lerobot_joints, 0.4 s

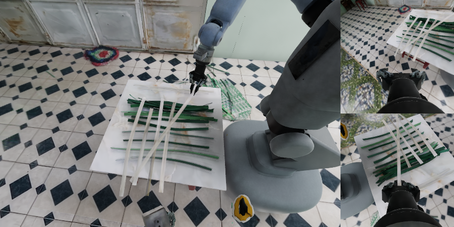R joints 58 41 -117 114 83 -32 -6, 404 -165 80, 14 27 -95, 90 -44 1, 17. L joints -50 -13 96 -85 -43 20 45, 532 434 152, 39 -28 -87, -82 -53 -20, 103. Camera 448 457 722, 7 -59 -80, -99 -13 0
{"right_j1.pos": 57.6, "right_j2.pos": 41.3, "right_j3.pos": -116.9, "right_j4.pos": 113.9, "right_j5.pos": 83.3, "right_j6.pos": -31.9, "right_j7.pos": -6.3, "right_grip.pos": 16, "left_j1.pos": -50.5, "left_j2.pos": -12.5, "left_j3.pos": 95.7, "left_j4.pos": -85.1, "left_j5.pos": -43.1, "left_j6.pos": 19.9, "left_j7.pos": 45.3, "left_grip.pos": 100}

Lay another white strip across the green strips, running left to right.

{"right_j1.pos": 58.0, "right_j2.pos": 53.1, "right_j3.pos": -120.1, "right_j4.pos": 102.5, "right_j5.pos": 70.9, "right_j6.pos": -20.8, "right_j7.pos": -24.7, "right_grip.pos": 0, "left_j1.pos": -50.5, "left_j2.pos": -12.5, "left_j3.pos": 95.7, "left_j4.pos": -85.1, "left_j5.pos": -43.1, "left_j6.pos": 19.9, "left_j7.pos": 45.3, "left_grip.pos": 100}
